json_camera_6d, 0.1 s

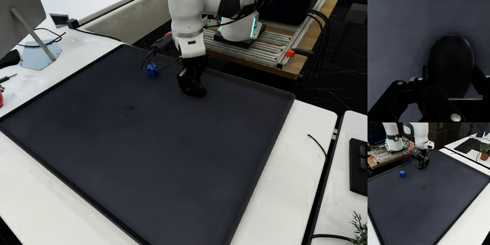R 33 -123 731, 6 66 75, 56 -65 52, 59. Camera 488, -6 -66 -75
{"arm": {"position": [0.033, -0.123, 0.731], "rotation": [-0.825, -0.391, 0.407, 0.561, -0.646, 0.517], "gripper": 0.059}}

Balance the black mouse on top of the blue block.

{"arm": {"position": [0.032, -0.133, 0.721], "rotation": [-0.826, -0.391, 0.407, 0.561, -0.647, 0.516], "gripper": 0.019}}
